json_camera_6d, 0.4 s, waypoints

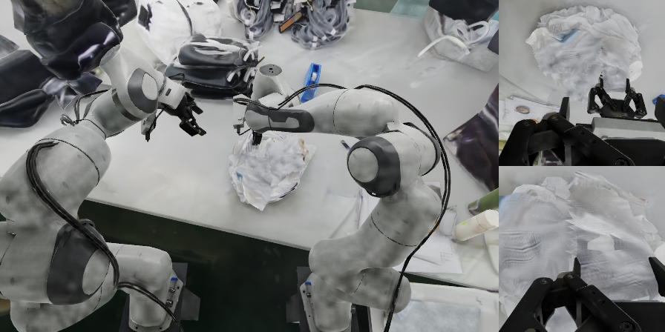R 21 -119 1141, -13 50 85, -1 -86 51, 69. L -154 -141 926, 50 35 79, -19 -85 49, 87. Camera 1104, 1 -50 -87
{"right": {"position": [0.021, -0.119, 1.141], "rotation": [-0.992, -0.056, -0.113, -0.009, -0.862, 0.506], "gripper": 0.069}, "left": {"position": [-0.154, -0.141, 0.926], "rotation": [-0.844, 0.401, 0.356, -0.194, -0.847, 0.494], "gripper": 0.087}}

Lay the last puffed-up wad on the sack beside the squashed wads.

{"right": {"position": [0.016, -0.123, 1.149], "rotation": [-0.992, -0.058, -0.116, -0.008, -0.865, 0.501], "gripper": 0.029}, "left": {"position": [-0.154, -0.141, 0.927], "rotation": [-0.842, 0.403, 0.360, -0.195, -0.848, 0.492], "gripper": 0.087}}
